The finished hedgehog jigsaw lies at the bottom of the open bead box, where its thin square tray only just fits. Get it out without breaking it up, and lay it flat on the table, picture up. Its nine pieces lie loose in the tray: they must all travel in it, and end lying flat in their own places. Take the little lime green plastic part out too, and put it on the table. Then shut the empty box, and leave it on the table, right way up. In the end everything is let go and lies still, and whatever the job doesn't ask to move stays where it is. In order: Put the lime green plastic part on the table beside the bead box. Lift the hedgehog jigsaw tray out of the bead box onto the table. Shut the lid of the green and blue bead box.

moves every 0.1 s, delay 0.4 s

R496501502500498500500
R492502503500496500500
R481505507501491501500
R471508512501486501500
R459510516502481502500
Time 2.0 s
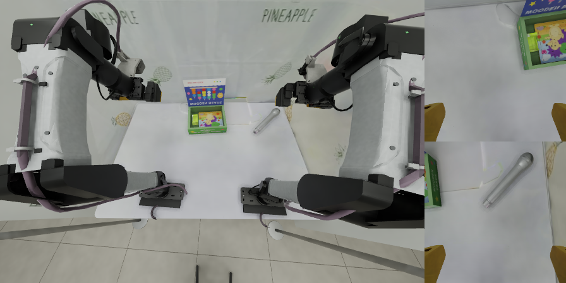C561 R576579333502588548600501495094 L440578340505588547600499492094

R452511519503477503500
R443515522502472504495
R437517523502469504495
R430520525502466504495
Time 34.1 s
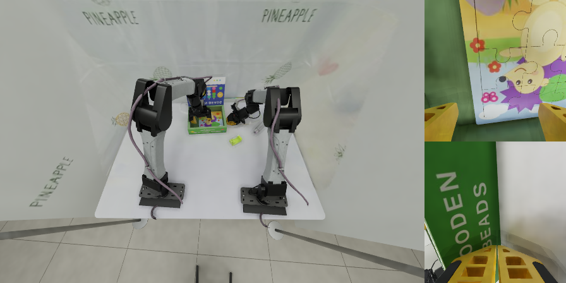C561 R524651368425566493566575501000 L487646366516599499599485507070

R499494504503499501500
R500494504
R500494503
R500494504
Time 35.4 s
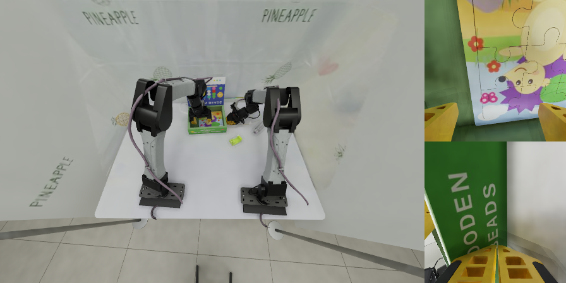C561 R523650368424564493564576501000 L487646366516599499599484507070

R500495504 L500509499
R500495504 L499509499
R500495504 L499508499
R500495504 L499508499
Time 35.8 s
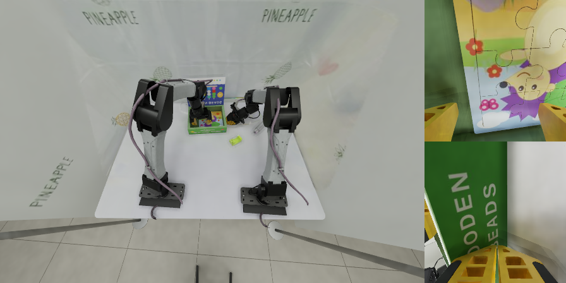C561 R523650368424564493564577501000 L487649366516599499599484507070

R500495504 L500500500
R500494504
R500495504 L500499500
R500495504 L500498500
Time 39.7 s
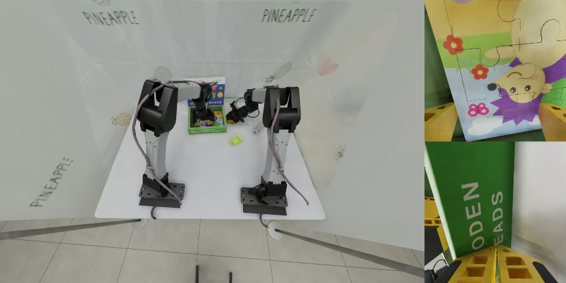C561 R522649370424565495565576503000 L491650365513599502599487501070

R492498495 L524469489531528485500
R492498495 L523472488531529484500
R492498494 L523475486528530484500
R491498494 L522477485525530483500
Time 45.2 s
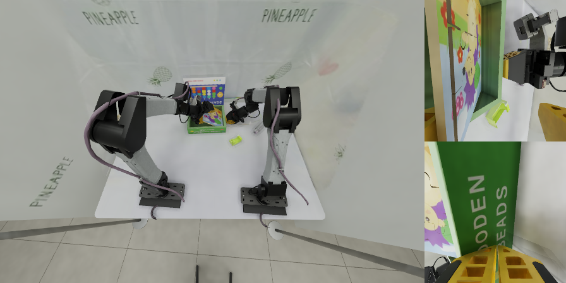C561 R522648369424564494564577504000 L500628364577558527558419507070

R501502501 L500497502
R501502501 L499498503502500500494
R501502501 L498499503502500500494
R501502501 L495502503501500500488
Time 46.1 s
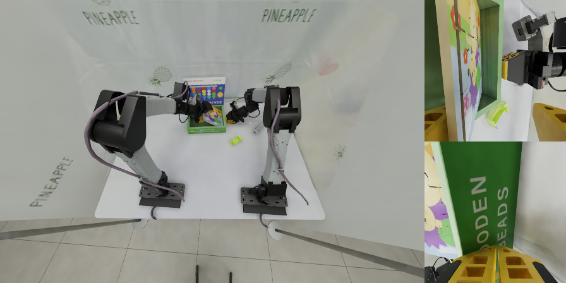C561 R522648369423564494564577504000 L499628365577557528558419506057

R501503500 L493512496500502500488
R501503500 L495511495500502500488
R501503499 L497509494499501500488
R501504499 L498508494499501499488
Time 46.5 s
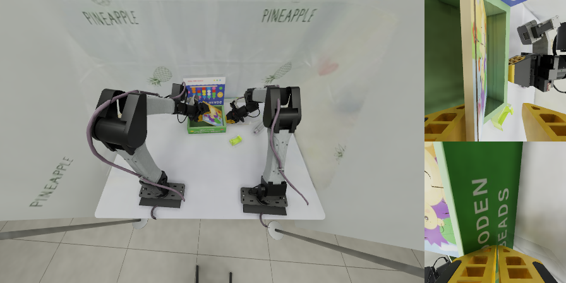C561 R522648369423564494564577505000 L496630367578556528557418504039

R500504499 L498507494499501499488
R501504499 L498508493498501500490
R501504499 L498508493498500500492
R501504499 L498508493498500500495
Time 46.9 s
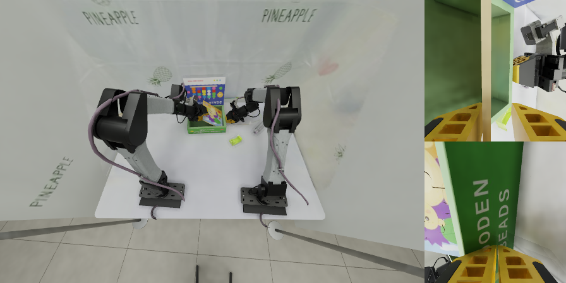C561 R522648369423564494564577505000 L495631367578556528558418503020

R501504499 L499507493498501499495
R501504499 L502502493499502498495
R501504499 L503501493499502498500
R501504499 L503501493499502498500
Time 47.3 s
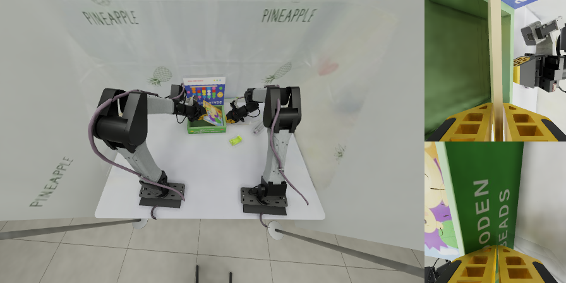C561 R522647369423564494564577505000 L494632367577557529558419503006

R501504499 L501498493499502497504
R501504499 L500496493499502496500
R501504499 L497489492499502493500
R501504499 L494483492499503490500
R501503499 L492476491500503488500
R500502499 L491469491501502487500
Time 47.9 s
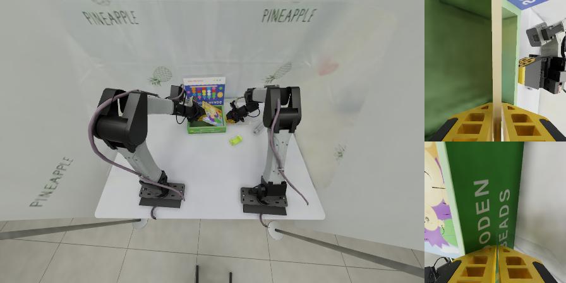C561 R522647369423564494564577505000 L494633367577557529559419504005

R504496498 L491464491502502486500
R508489497500501498500 L491461490502502486500
R516477496500502497506 L491464489502502486500
R521465497502503497506 L492467488501502487500
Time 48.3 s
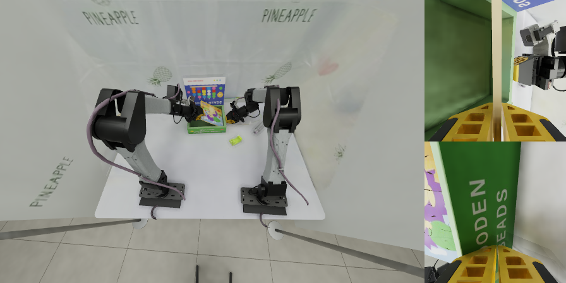C561 R522648369423564494563577504000 L491630367581552528553415506005

R523448503505509496508 L495473480501503489500
R522434510508514494507 L497478473500505491500
R513431513506522494514 L498485463500506493500
R506440512501529494512 L499489457502507495500
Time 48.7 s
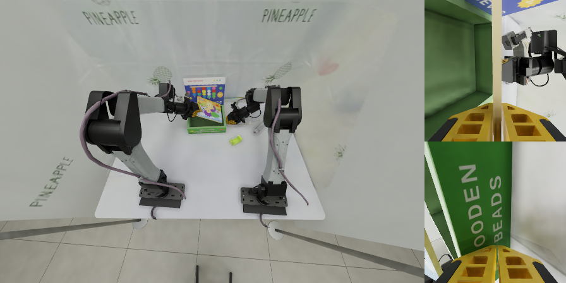C561 R525647366423563491564577497001 L487621367587541529542409504005

R498452512495536495519 L499492450503508497500
R493460511490542497514 L499493447504509497500
R488461512488546498521 L499493445507510497500
R485460512487548499515 L499494443508510497500
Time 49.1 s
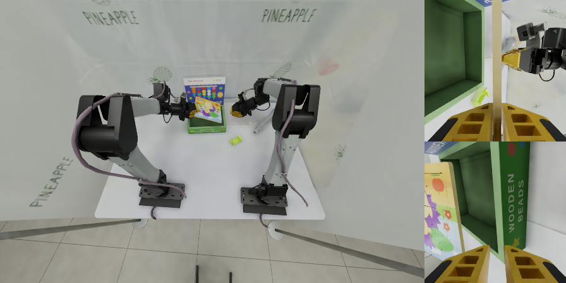C561 R530627372425565512565576497017 L485618359590537525536407506005

R488459514489550499520 L500495443509510497500
R492460517491552498514 L500495445509510497500
R496460521494551497518 L500497449509510497500
R498455525498549497512 L500498453510509497500
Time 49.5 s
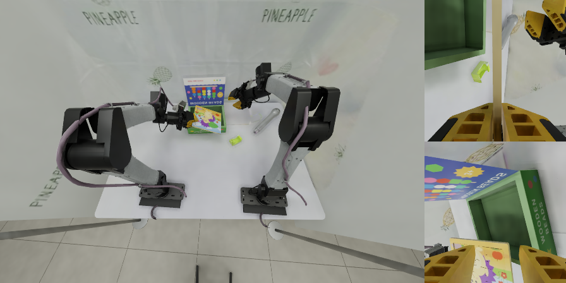C561 R526615378433566534561575474042 L485618344591537517536407507005

R498457529501544497513 L501505461511508498500
R496467532501540497508 L501510466510507498500
R493486535500531497506 L501519475508505498500
R491498534499524497500 L501524482506503498500
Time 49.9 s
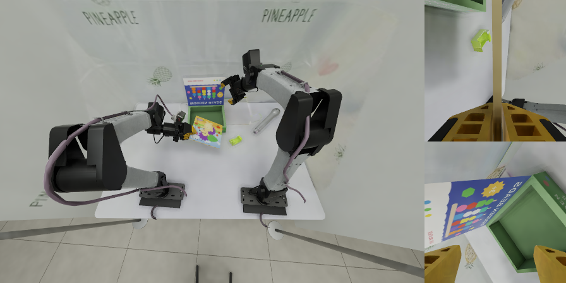C561 R519605383453572551546569444067 L484618327593536509536407505005

R491501532501517498500 L501528489504502498500
R490499529502512498500 L501532492
R492497521503508498500 L501534492498500499500
R493496516503507498500 L501534491
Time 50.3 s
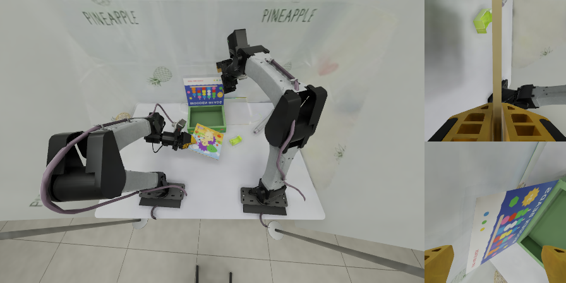C561 R514596393471573561528568432079 L484623318593536505537407496005

R497495508502506498500 L501530490497499499500
R500494504502505498500 L502529489495499499500
R502494501502505498500 L502521489495499499500
R502494500502505498500 L502516489494500499500
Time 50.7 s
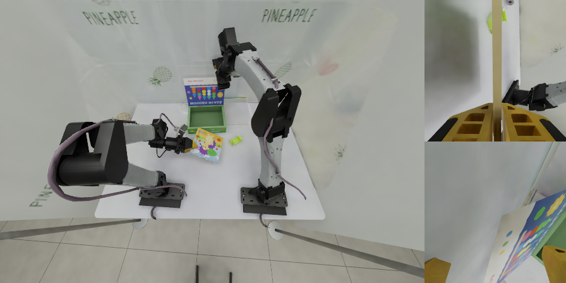C561 R509598402476574563523567430079 L484634318593537506537408490005

R502495500502505498500 L501509490495500499500
R502495500502504498500 L501507490496500500500
R502496500502504498500 L500505491
R502496500502504498500 L500505491
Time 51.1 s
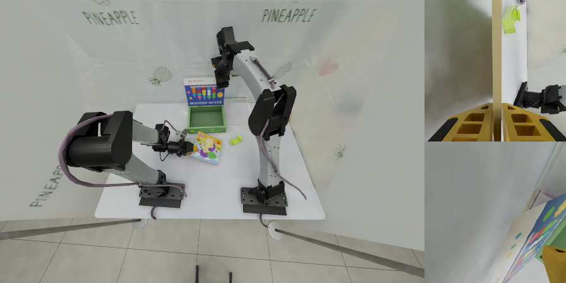C561 R509598403476574563523568430079 L484642318593536507537408490005

R502496500502504498500 L500505491
R502496500502504498500 L501505491
R502496500502504498500 L501505491
R502496500502504498500 L501505491
R502496500502504498500 L500505491
R501496499502504498500 L500505491
R501496499501503499500 L501505491
R501497499 L501505491
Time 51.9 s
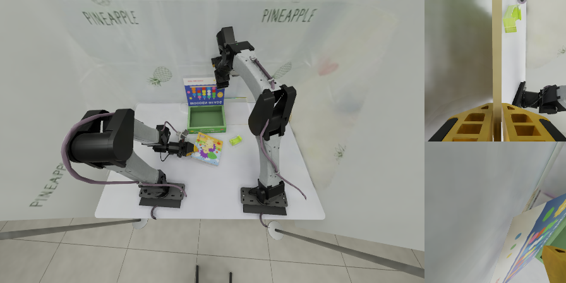C561 R509598403476574563522568430079 L484642317593536506536407492005

R502496499 L500505491
R502496499 L500505491
R502496499 L501505491
R501496499 L501505491
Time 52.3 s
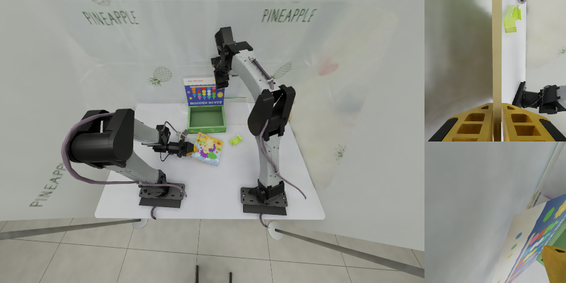C561 R509598403479573565522568430079 L484642317593536506536407492005

R501496499 L500505491
R501497499 L500505491
R501496499 L501505491
R501496499 L501505491
R501496499 L500505491
R501496499 L500505491
R501496499 L501505491
R501496499 L501505491
R501496499 L500505491
R500496499 L500505491
R500496499 L501504491498500503514
R501496499 L501504491499500505509
R500503499 L500503491499500508514
R500510498 L501501492500500510508
R501523496 L501504492500500513510
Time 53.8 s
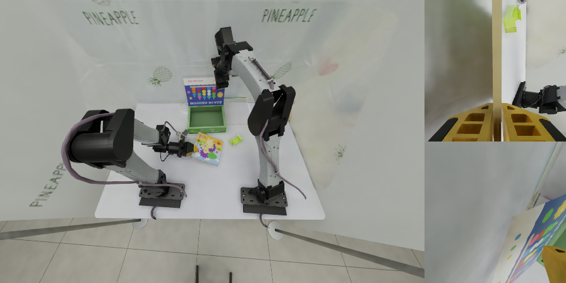C561 R509598403480574565521568430079 L484643317593536506536407492007

R502529492 L500507491499499514506
R502525490 L499512490498498516507
R502521489 L499515490498498518505
R501510488 L499517491499498519506
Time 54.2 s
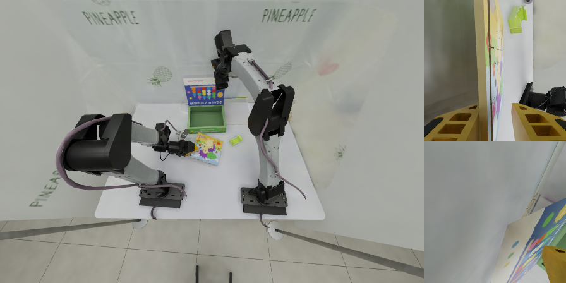C561 R509604404480574564521567429079 L484642318590544507545411487026

R502503486 L497517493500498520500
R503500474498499499500 L495517493500497520505
R503498464497499498500 L494517494500496519500
R504499449495500498500 L493515494500496517500
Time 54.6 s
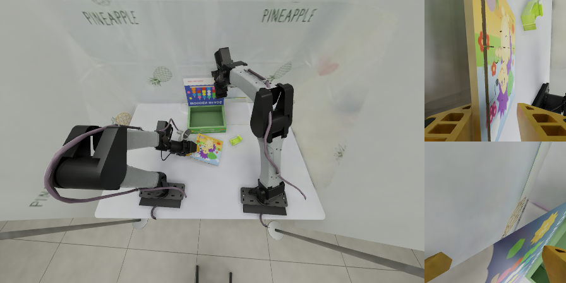C561 R509613403480573565521568429080 L484644317583556508556419486033

R504500440494500498500 L491514494500496515500
R505505437494500498500 L489511495500497512500
R505509438495500498500 L487509495499497509500
R506514446495501498500 L485506497500498507500
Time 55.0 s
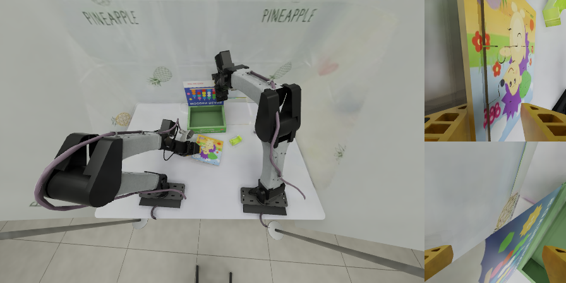C561 R509613393480575563522566428080 L484647317570571510571432483039

R505517454495501499500 L484504499502499506500
R504520462496502499494 L483501502503500506500
R504522466495502499494 L484500504504501505500
R503523470495501499491 L486498506505501504500
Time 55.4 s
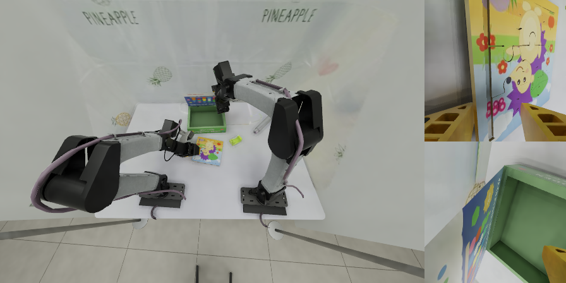C561 R510617373482581556525559423080 L481650316563577510578439486039

R503524473495501499494 L489498506505501504500
R503524478496501499492 L491495504504501503505
R502524481497501499494 L491490504503501502505
R502523485498501500495 L487480505503500502512
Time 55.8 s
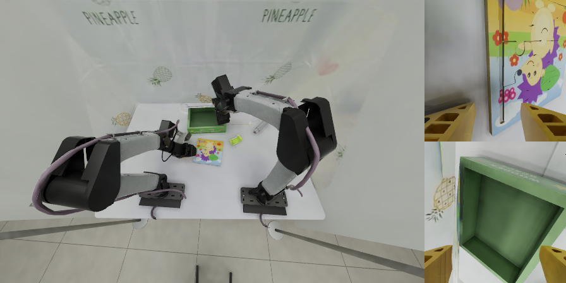C561 R511624362484584551526554420073 L477651316560579510580441487039

R503523486 L484471508505501501510
R503528487 L480462510507501501518
R503533488 L479457511508502501514
R503536488 L479455511508503500520
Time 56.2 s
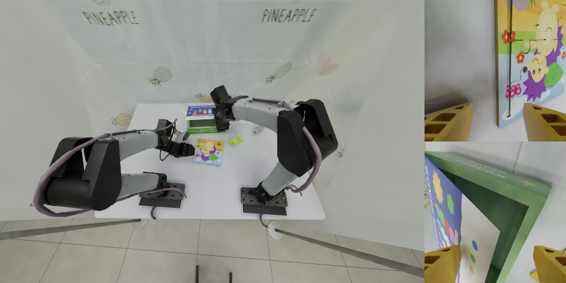C561 R511633356485587547526549417063 L474649315559581508581442488046

R504540488497500498500 L479455511508504500514
R505537488497500497500 L481459509508504500516
R505531489497500497500 L482463508508504500510
R506525489496500497500 L487473506506504500509
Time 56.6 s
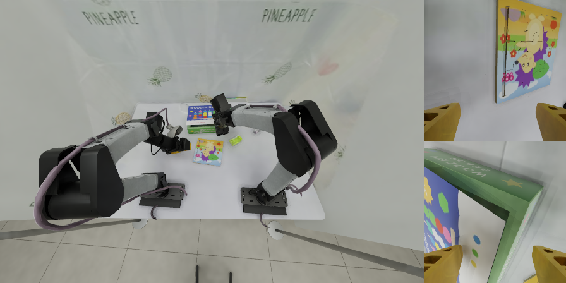C561 R510639354484586549525552418062 L468638317557581509582443490070

R506525488494500497500 L491481505505503500505
R507525488494500497500 L496490502503503499500
R507525488494500497500 L498495501
R507516487494500497500 L500497500
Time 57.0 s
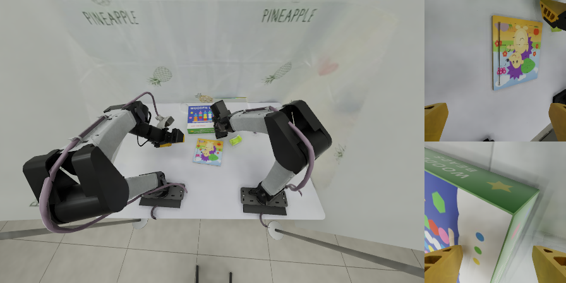C561 R510644354484584551524554419062 L461624319557581511582444488090

R507508485493500497500 L501497500
R507490484494499497500 L501497500
R506472483495499498500 L501497500
R510453485498496500500 L501498500
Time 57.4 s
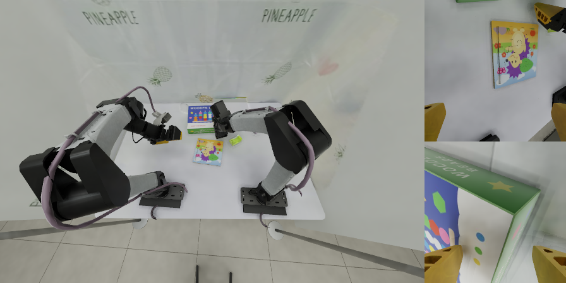C561 R510644355484584552524554419062 L459621320557581511582444484093

R510436492502492503500 L501498500
R518432495505486505512 L501498500
R527437495505482505512 L501498500
R535446492503477503515 L501498500
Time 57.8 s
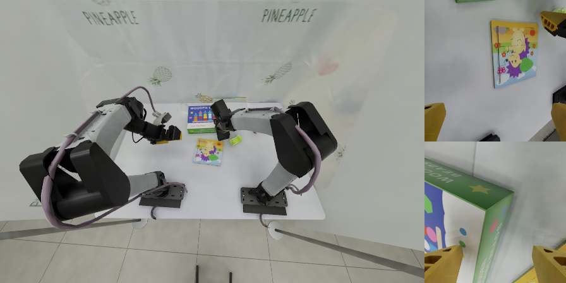C561 R513642349489589544527545415062 L459621320558581511581444484093

R534449489503473503510 L500498500
R530451490504472503513
R526452490505472504508
R517461493505475504507
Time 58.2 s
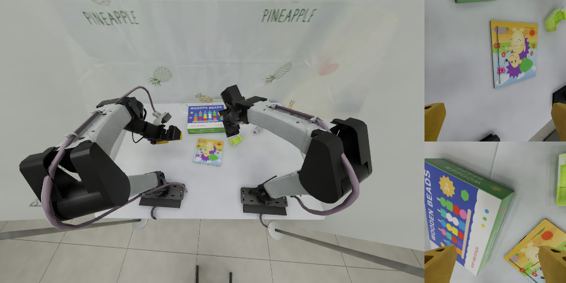C561 R522623345483589543533546418075 L459621320558581511581444484093

R511469495506479504500
R502480497505484503500
R499486498505490503500
R497489499504493503500
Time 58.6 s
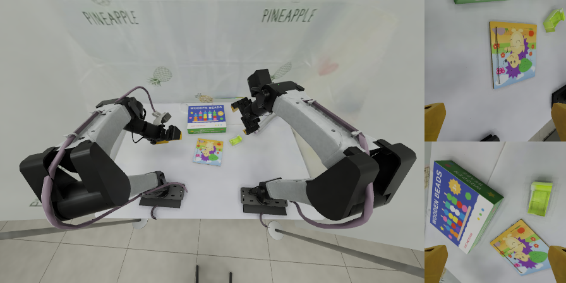C561 R535610341475590537548544424091 L459621320558580512581444484093

R498491500503496503500
R499491500503497503500
R500491500503498502500
R500491500503498502500
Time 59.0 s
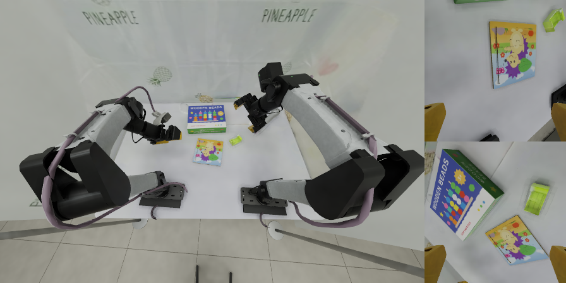C561 R537606340470589535558546432093 L459621320558580512581444484093

R500491500503498502500
R500491500503498502500
R500491500503498502500
R500491500503498502500
R500492500502499502500
R500495500
hold
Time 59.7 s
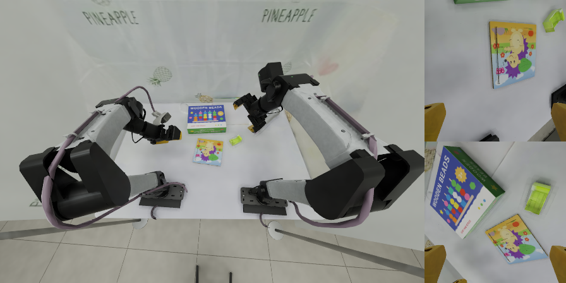C561 R537605340469588535558547433093 L459621320558580512581444484093

hold
hold
hold
hold
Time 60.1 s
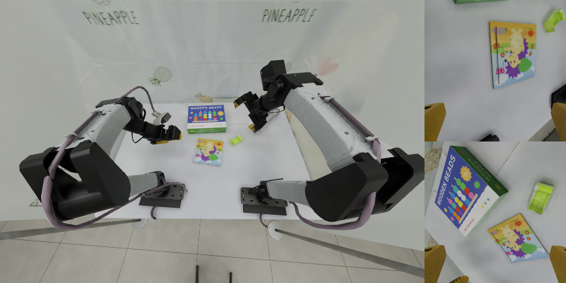C561 R537603340467587536558549435093 L459621320558580512581444484093

hold
hold
hold
hold
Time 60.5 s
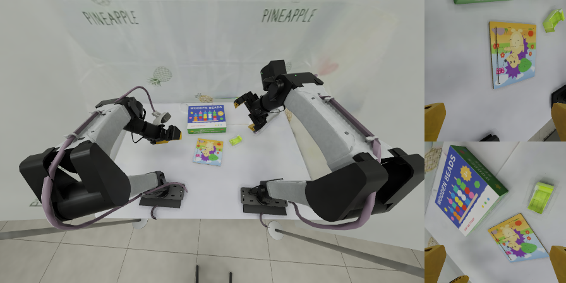C561 R537603340467587536558549435093 L459621320558580512581444483093

hold
hold
hold
hold
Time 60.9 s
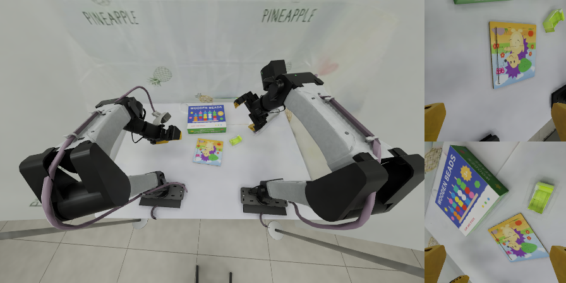C561 R537603340467587536558549435093 L459621320558580512581444483093

done
